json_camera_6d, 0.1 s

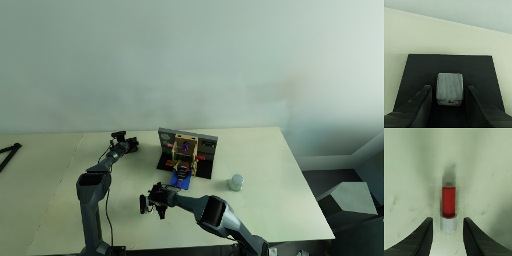R -154 379 865, -5 52 85, -19 -85 50, 32. L -417 103 1072, -22 -4 97, 96 -21 21, 39. Camera 936, 1 -66 -75
{"right": {"position": [-0.154, 0.379, 0.865], "rotation": [-0.980, 0.135, -0.144, -0.189, -0.845, 0.499], "gripper": 0.032}, "left": {"position": [-0.417, 0.103, 1.072], "rotation": [-0.195, -0.978, -0.080, 0.956, -0.208, 0.209], "gripper": 0.039}}

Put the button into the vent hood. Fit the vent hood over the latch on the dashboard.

{"right": {"position": [-0.154, 0.388, 0.880], "rotation": [-0.984, 0.121, -0.130, -0.170, -0.847, 0.504], "gripper": 0.033}, "left": {"position": [-0.419, 0.096, 1.082], "rotation": [-0.192, -0.976, -0.104, 0.956, -0.210, 0.204], "gripper": 0.040}}
